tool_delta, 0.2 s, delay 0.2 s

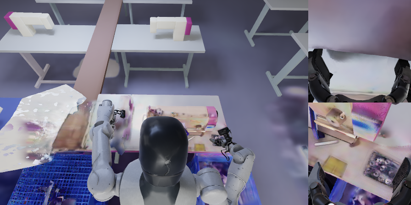R 474 1109 448, -31 57 76, 93 -1 38, 121. L -344 1264 643, -2 100 4, 10 5 -99, 113. Camera 1271, 1 83 55, 100 -1 0

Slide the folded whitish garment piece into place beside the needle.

L550498499500502501501
